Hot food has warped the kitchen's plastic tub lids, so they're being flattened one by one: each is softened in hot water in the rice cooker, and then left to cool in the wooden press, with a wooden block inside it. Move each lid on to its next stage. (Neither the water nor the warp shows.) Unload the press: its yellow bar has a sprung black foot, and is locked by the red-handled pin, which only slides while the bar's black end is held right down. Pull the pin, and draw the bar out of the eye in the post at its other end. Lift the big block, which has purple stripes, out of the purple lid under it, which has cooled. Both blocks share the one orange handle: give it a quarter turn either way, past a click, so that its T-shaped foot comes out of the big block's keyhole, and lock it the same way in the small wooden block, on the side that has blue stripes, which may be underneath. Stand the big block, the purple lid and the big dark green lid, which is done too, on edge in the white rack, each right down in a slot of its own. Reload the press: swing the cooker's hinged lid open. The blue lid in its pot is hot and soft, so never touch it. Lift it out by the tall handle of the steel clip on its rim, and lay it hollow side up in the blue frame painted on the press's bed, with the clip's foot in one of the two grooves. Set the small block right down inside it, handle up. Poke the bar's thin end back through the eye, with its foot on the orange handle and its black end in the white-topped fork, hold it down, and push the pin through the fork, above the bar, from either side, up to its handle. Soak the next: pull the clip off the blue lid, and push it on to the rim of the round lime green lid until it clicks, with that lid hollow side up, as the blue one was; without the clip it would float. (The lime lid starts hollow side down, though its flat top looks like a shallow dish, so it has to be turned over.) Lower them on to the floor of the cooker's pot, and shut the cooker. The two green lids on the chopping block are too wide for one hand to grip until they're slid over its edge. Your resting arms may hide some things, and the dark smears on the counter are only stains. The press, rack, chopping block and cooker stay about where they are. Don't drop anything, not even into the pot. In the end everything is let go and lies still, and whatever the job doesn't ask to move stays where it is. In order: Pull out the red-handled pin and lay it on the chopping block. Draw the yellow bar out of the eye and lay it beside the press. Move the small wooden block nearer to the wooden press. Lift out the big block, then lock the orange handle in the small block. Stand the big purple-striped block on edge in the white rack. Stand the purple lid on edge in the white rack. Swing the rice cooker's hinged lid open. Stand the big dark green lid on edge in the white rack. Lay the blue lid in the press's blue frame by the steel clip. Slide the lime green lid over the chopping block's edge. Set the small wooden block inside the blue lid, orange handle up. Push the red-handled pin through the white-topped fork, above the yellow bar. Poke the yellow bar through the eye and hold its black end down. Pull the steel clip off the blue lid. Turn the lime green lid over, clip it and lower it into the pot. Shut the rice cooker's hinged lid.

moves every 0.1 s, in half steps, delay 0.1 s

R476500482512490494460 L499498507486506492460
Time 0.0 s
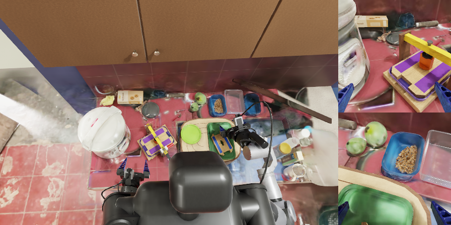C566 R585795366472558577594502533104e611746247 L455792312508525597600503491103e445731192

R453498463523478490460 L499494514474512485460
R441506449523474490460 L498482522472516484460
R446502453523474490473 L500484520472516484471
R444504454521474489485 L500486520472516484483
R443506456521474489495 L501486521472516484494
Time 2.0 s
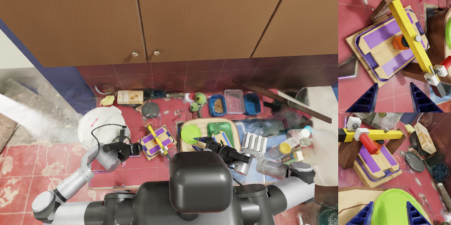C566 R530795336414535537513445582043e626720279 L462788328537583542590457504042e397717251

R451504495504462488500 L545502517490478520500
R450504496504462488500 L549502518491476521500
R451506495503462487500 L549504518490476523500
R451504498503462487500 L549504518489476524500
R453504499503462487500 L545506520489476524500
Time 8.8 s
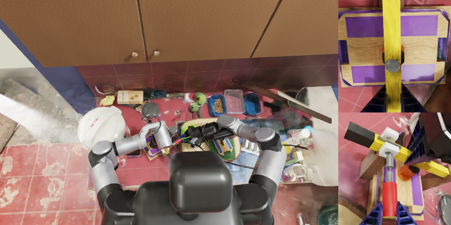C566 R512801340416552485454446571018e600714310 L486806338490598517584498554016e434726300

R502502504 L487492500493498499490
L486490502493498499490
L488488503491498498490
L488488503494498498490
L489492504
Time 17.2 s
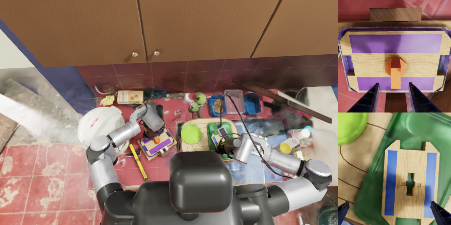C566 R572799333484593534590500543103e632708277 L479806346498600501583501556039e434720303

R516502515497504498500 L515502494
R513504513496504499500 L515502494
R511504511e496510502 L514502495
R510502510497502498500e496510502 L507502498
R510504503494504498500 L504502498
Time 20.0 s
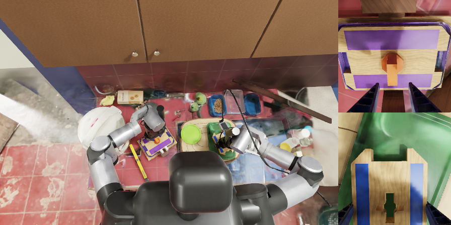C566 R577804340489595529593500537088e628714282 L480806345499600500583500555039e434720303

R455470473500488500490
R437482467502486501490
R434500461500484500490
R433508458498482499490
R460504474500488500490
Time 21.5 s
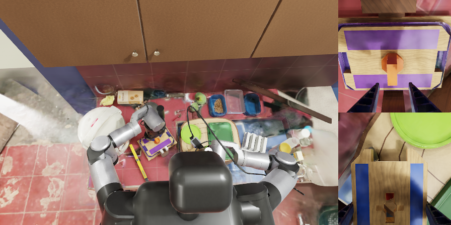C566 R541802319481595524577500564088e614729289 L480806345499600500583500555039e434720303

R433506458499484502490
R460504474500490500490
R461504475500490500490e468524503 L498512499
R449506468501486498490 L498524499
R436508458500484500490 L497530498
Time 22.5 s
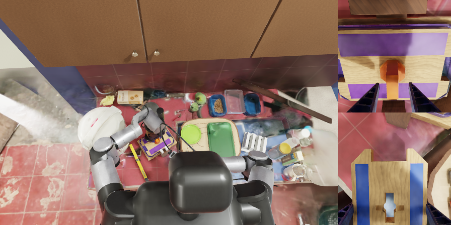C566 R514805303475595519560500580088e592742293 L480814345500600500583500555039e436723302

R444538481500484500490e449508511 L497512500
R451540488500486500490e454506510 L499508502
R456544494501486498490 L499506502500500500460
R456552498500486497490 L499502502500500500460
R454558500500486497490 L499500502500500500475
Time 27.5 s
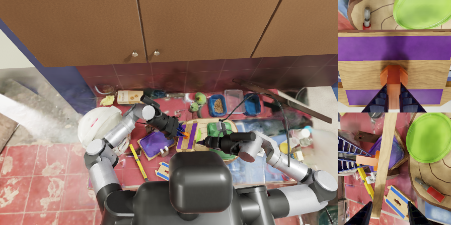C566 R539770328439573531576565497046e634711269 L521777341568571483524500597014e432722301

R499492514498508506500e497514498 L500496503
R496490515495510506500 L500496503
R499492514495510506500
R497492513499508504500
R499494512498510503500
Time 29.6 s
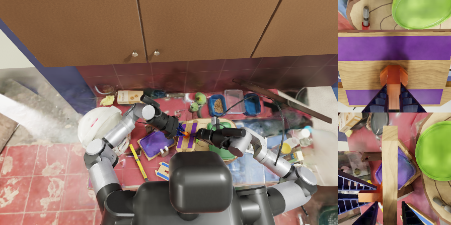C566 R530775339437569537569571484022e626725274 L521777341568571484524500597014e432722301

R498502499500500500488
R498502499500500500488
R498502499500500500487
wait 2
L501500498523526493490
L501500498548552487490
L501500498555558487490
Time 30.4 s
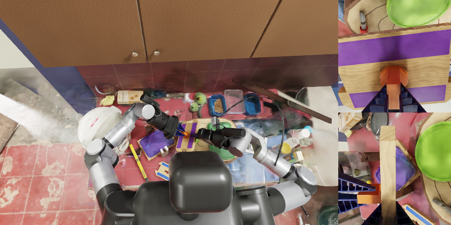C566 R530775340437569537569571484014e626725274 L520777341569571484537486592014e432722301

L501500498555556487490
L501500498555558487490
L501500498554558486490
L503498500555558485490
L503498500557558486490
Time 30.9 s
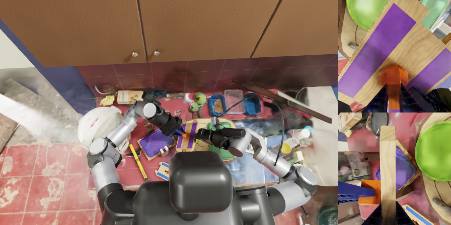C566 R530776339437569537569571484014e626725274 L520777341569571484570441540014e435723302

L503498500555556487490
L503498500555558487490
L502496501531532493490
L500494503507506501490
L488482506
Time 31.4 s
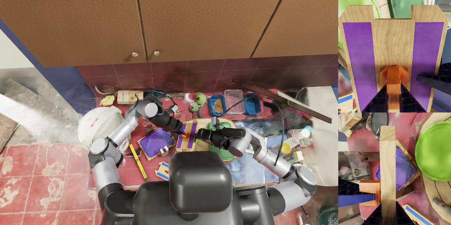C566 R530776339437568537568571484014e626725274 L520777341568572484570430484014e436723303

L477472507
R532500502496500495490 L476474504501502498490
R561498507496502489490 L480484500503504500490
R576498516500504487490 L481490495503504500490
R573496511499502489490 L483496487506512499490
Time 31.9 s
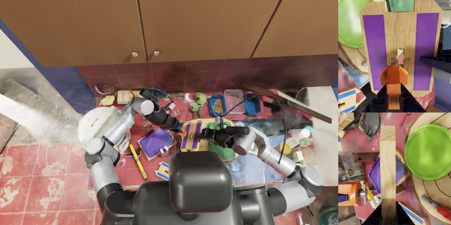C566 R538776339441572536572567482014e629720274 L516771342568571484569430481014e433721303

R575498510497502488490 L484506478510518500490
R576496513498502486490 L487510475510518500490e493514489
R576496513497502488490 L486514472510518500490e493516487
R575496515497502488490e513474487 L492512468510520497490
R576498513498504486490e510476487 L489514469511522499490
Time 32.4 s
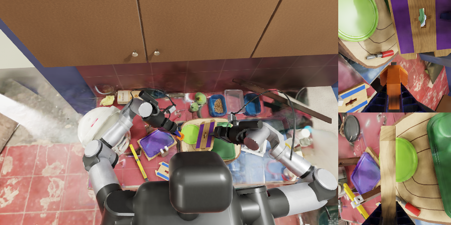C566 R558776341451580533579557480014e634709271 L513772335566572479562432462014e430722300

R574496512499504489490 L488516470511522499490
R574496512499502489490 L487516467511522499490
R576498513497502488490 L486516469513522500490
R574496512497502488490 L486516469513522500490
R577496512498504486490 L487516467510522500490
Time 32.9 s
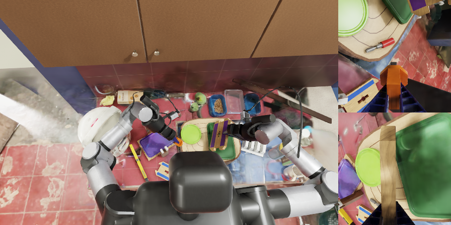C566 R577776343460586531585548477014e636702268 L511775328563573475550436442014e428724298

R575496510498504486490 L487516467510522500490
R574496509497502488490 L488516470513522500490
R574496512497502488490 L488518470512520501490
R576496513499502489490 L488520470512520501490
R573494514499502489490 L486520472512522501490
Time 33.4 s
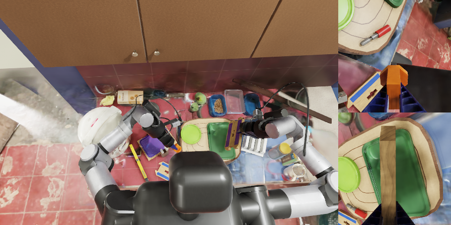C566 R594776344469591529589538475014e637697268 L509777321559575471538442428014e426725296

R577494512498504486490 L486520472510522503490
R574494512498502486490 L488520473512522504490
R574498512497502488490 L487522475512522504490
R574500512497502488490 L487524475512522504490
R570500511498502486490 L487524477512520504490
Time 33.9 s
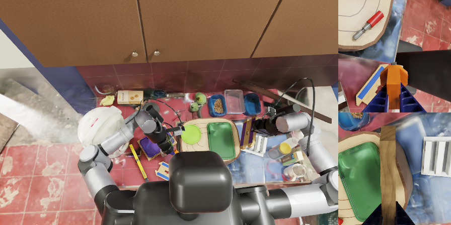C566 R612776346480594526592527473014e637695269 L507782315552580469523452415014e425725295

R565514510498502486490 L488526476512520507490
R567526509497502485490 L486528476514522508490
R554528506495502486490 L489524479511520506490
R542536508497502485490 L489522481511518506490
R539550508498502483490 L488526483514520508490
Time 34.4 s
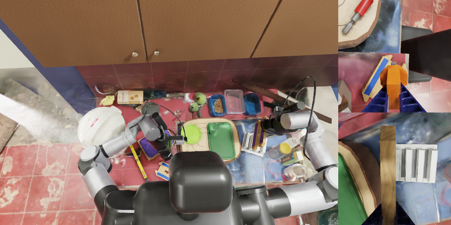C566 R629783348495597523595512471014e636699272 L505788310542586470507464407014e425726295

R538554504497502485490 L489528481514520508490
R534556506495502486490 L489530481514522511490
R529560508497502488490 L489534481516524512490
R519548505499502492490 L492526484511518509490
R510546503 L489530484513520510490
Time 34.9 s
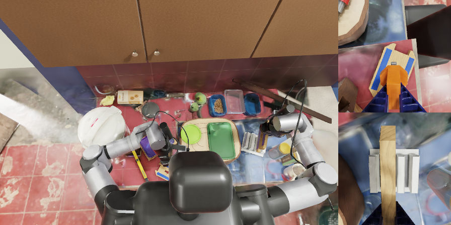C566 R636797348505598519595501469014e633707276 L503794306530592475494476403014e427727295

R504556505 L487540485519526515490
R502538501 L487546477521528516490e521520499
R503508502 L489546479521528516490e522522497
R504494508 L489542479518526516490
R504494508 L489534481515522514490
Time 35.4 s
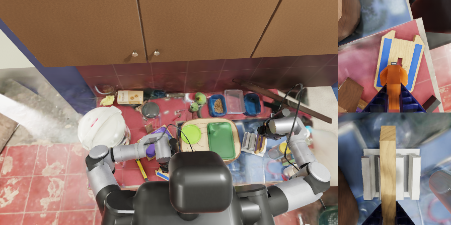C566 R637805348506598519595500469014e631712277 L500805303514598487474491404014e430730295

R504494505 L491528488513516510490
R504496505 L493518492508510506490
R504496505e498508499 L493514492505508506490
R504496505 L495516494507508508490
R503496502 L495516494508508506490
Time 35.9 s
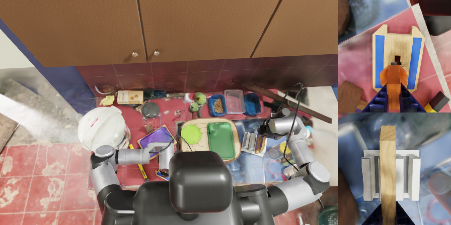C566 R637805348506598519595500469014e631712277 L498810300506600495463497407014e434732296

R504498501 L495514494506508505490
R503498502 L495514494506508505490
R502496504 L495514494506508505490
R502496504 L495512494504506505490e508494509
R502496504 L495506496e505492509
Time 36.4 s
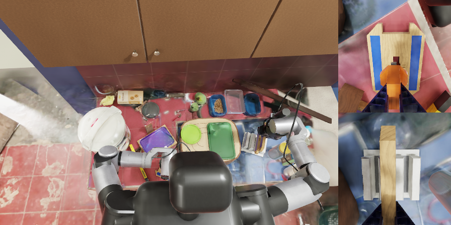C566 R637805348506598519595500469014e631713277 L498813299501600500457501410014e436733296

R504496505
R504496505
R502496504
R502496504
R502496504
R502496504
R502496504
R502498504
R500498503
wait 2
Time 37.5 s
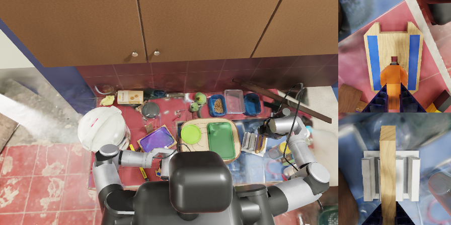C566 R637805348506598520595500469014e631713277 L497814299500600501456501410014e436732296

hold
R500506500 L497516500
R498514499497500500490 L493532502
R497520498 L494526498
R497520498497500500490 L498514499
R497522498497500500490 L503514500
R497524498496500502490 L502516497
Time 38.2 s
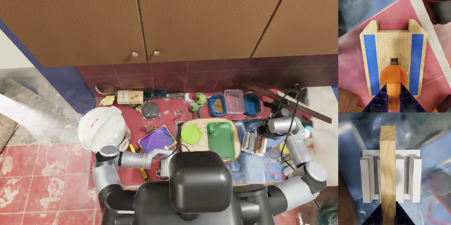C566 R637808348506598518595500469014e629715279 L496819300500600501456501410014e436734295

R498534499 L504518495
R500544500 L501518498
R500542497 L502512497
R500534497 L502506497
R501526498 L504506498
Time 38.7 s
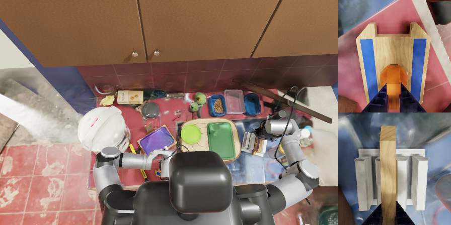C566 R637817348505598517595500469014e626720281 L496822300500600501456501410014e436735294

R501520498 L504508498
R501510498500500500519 L502508497500488500490
R498504499500498500519 L504506495501474498490
R495474494498498499515 L504506495500474497490
R494444488 L504506495498478499490
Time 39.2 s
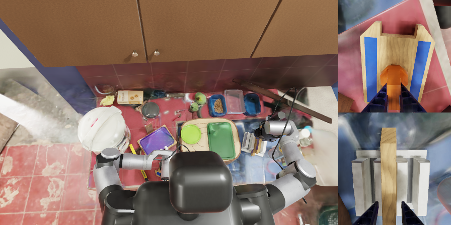C566 R637818348506598517595500469031e625721281 L496822300500600502466502406014e437736293

R494436488 L502506497498480499490
R477444497502496501529 L502506497500478500490
R461446508503494500529 L502506497500474500490
R469464507502496501516 L502506497498482499490
R464484517503494500500 L502506497498484499490
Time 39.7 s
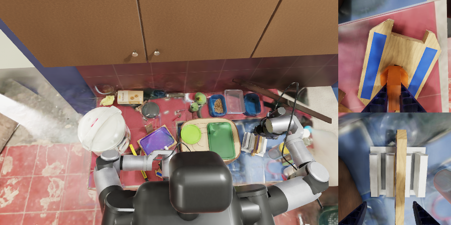C566 R632804348506598518596499471059e630713278 L496822300500600502485502401014e437738291

R448490531506492499500 L502504497498480499490
R439492533506488502500 L502504497500480500490
R443494531504490501500 L502504497500480500490
R439496533503490500500 L502504497500480500490
R435496535504488501500 L504504498500482497490
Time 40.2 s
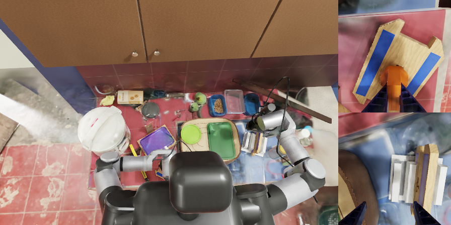C566 R620800356505597523597500478060e628714282 L496822300500600502503502400014e437740290

R438496538506490499500 L504504498500480497490
R436496537506490499500 L504504498498478499490
R435496535504488501500 L502504497500480500490
R437498532504488501500 L502504497500480500490
R437502532506490499500e466524527 L502504497500480500490
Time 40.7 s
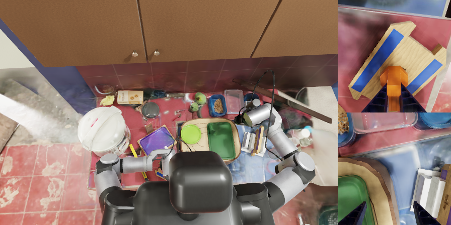C566 R604798366503596529599501487060e622718289 L496822300500600501521501402014e437741288

R439504529504490498500e466524524 L504504498498480499490
R435506528504490501500 L504504498500480497490
R435512525506490499500 L504504498501480498490
R437516519506490499500 L503504500500482500490e500498503
R435518518506488499500 L504504498500480500490e502496504
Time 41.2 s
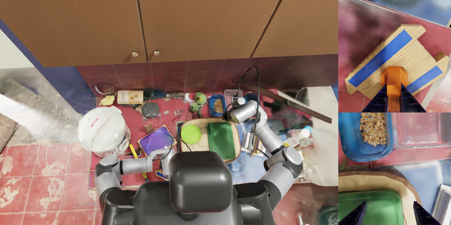C566 R588800374501594534600500496060e614723295 L496822299500600501538501408014e437743286

R434522517506488499500 L503504500501480498490
R432526513503490500500 L503504500501482498490
R462516506 L503504500500476497490
R490506500 L503504500498472499490
R502504497 L503504500500470500490
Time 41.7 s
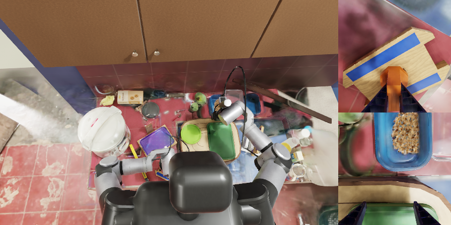C566 R575803377498593537600500504060e607726299 L496822299500600501556501417014e437743286

R501504498 L503504500500470500490
R500504497 L501504498501470498490e498500499
R500504497 L501504498501470498490e497498500
R500504497 L503504500500472500490
R500504497 L503504500498470499490
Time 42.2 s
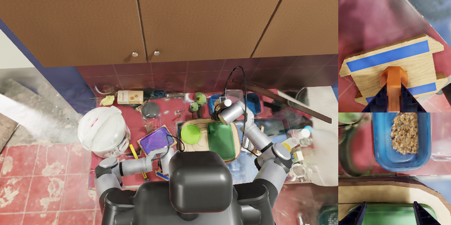C566 R575803377499593537600500503060e607726299 L496822299500600502576501435014e437744284

R500504497 L501504498500470500490
L501504498500470500490
L501504498500472500490e497500498
L501504498501470498490e497498500
L501500498501484498490
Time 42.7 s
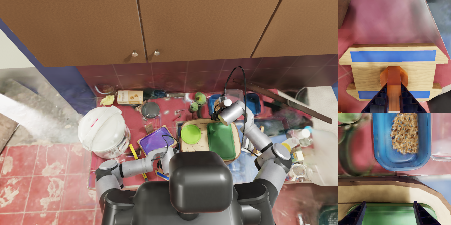C566 R575804377499593537600500504060e607726299 L496822299499600502591501458014e437746282

L501498498
L503498500498500499522
L503498500498500499522
L502498501500500500518
hold
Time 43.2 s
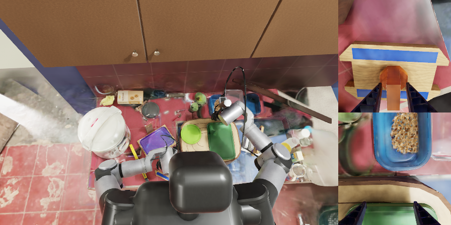C566 R575804377499593537600500504060e607726299 L496822299500600501593501462033e436745283

hold
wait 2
L500470500
L497440500
L496428505502502497500e480464535
L473444512508512496500e454452530
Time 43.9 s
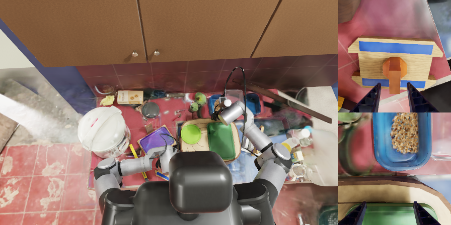C566 R575804377499593537600500504060e607726299 L496815299500600501593501463035e434743284

L448458518512522497500
L451472510508518496500
L453480514511518493500
L442484519513524493500e425446480
L443486514511520496500e433448478
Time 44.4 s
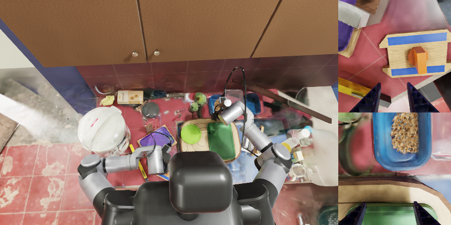C566 R575804377499593537600500504060e607726299 L484806303505599511585502448035e420732285

L453494522514524495500
L457502532518530494500
L469518539518530494500
L488526539515528494500
L492524527510518497500
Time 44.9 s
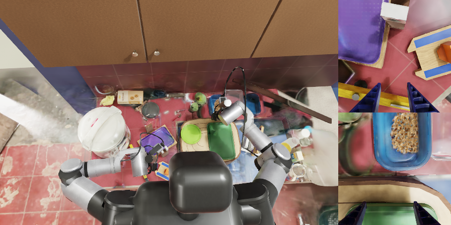C566 R575804377499593537600500504060e607726299 L474807312514596523569507428035e407721279

L498522522507512498500
L505520519505512496500
L505518516504510498500
L506516512504506498500
L507512511504506498500
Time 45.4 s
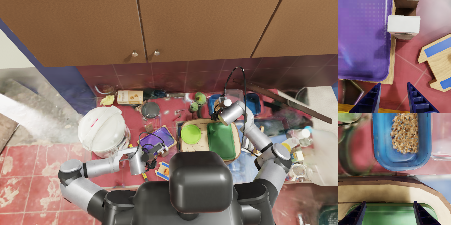C566 R575804377499593537600500504060e607726299 L475811318519594527561510421035e406721278

L504510508503506500500
L504510508503506500500
L505510509501506498500
L505510509502504497500
L504506508
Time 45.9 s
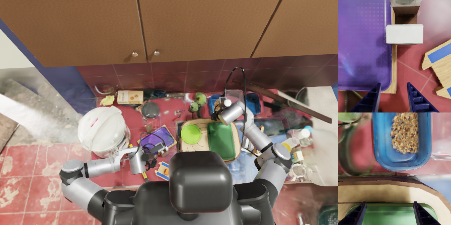C566 R575804377499593537600500504060e607726299 L476814320522593529557512418035e407723278

hold
hold
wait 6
R500518500 L499516504500502500500
R500536497 L499532507
R504546495 L500538510
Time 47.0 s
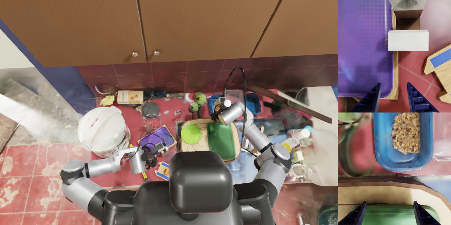C566 R575807377498593537600500504060e607727298 L476817321523593529555512418035e408724278

R502544497 L504534511
R503526482 L504524508
R504508465 L501514506
R503498460 L499506502500502503464
R502498458 L499502502502502501464
